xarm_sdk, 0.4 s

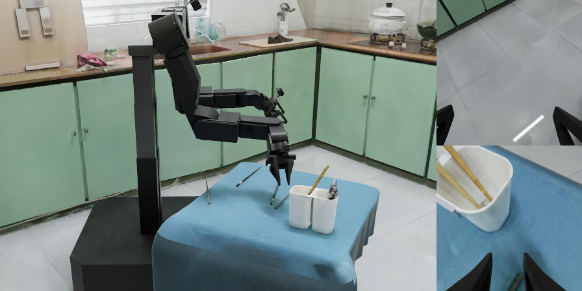R 520 -379 116, 7 -70 -71, -100 -9 -1, 30. L 604 268 160, 82 9 -56, 0 -99 -15, 99. Base. Camera 261 -2027 856, 2 94 -34, 100 -2 0
right.set_servo_cartesian([519.5, -378.7, 116.1, -178.9, -44.6, -85.4])
right.set_gripper_position(251)
left.set_servo_cartesian([604.0, 268.0, 159.6, -164.9, -54.6, -12.2])
left.set_gripper_position(841)
base.move(0.0, 0.0, 0.0)

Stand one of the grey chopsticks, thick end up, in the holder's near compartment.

right.set_servo_cartesian([518.9, -363.6, 98.9, -179.2, -34.0, -97.2])
right.set_gripper_position(248)
left.set_servo_cartesian([604.0, 268.0, 159.5, -165.0, -54.6, -12.1])
